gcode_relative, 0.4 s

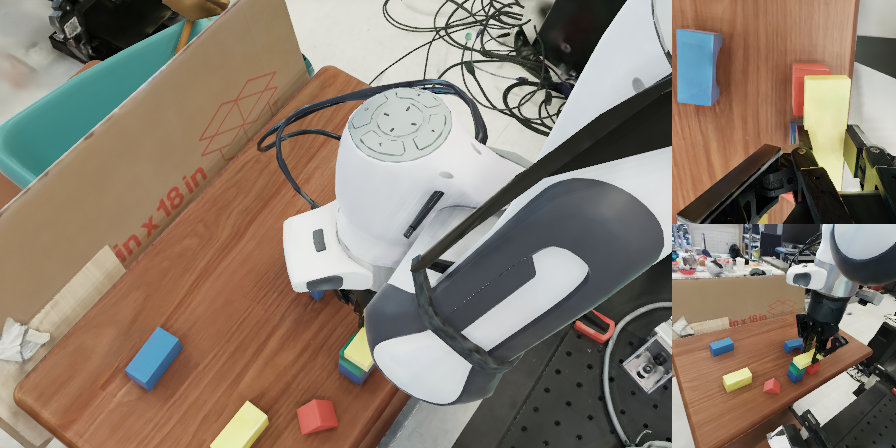R 459 47 76, -1 0 -100, -100 -5 1, 29. Camera 291 331 836, 32 -40 -86, -78 -62 0

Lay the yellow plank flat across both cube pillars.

G91 G1 X0.3 Y0.0 Z0.5 A0.0 B0.0 C0.0 S0.0
